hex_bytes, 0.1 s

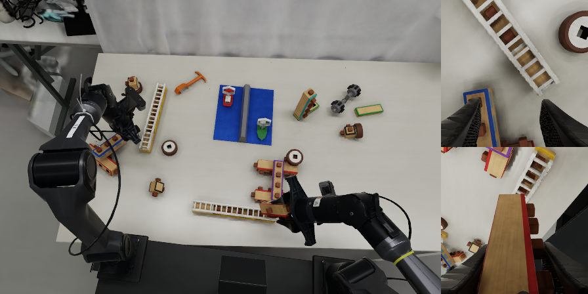R 165 770 156, -51 85 14, 28 32 -91, 43. L -264 850 418, 9 99 8, 66 0 -75, 52. Camera 950, 2 92 39, 100 -2 0

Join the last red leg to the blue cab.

800800800800800800FFF7B97C87E98098117C47B7
